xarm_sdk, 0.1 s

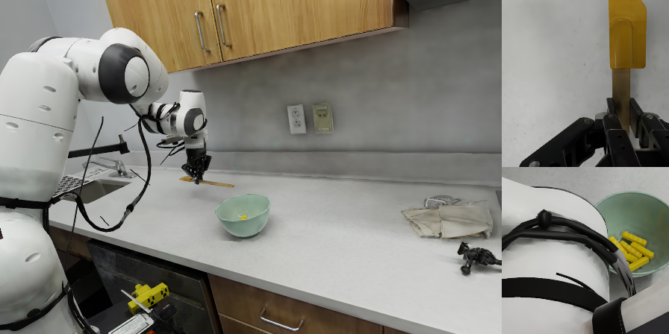R 508 459 95, -6 25 -97, 96 29 1, 17. Camera 118 -556 467, 50 80 -32, 80 -57 -17
arm.set_servo_cartesian([507.7, 459.4, 94.9, 179.2, -15.0, 107.0])
arm.set_gripper_position(162)

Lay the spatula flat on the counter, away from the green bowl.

arm.set_servo_cartesian([526.3, 499.9, 74.7, 180.1, -14.3, 115.3])
arm.set_gripper_position(3)
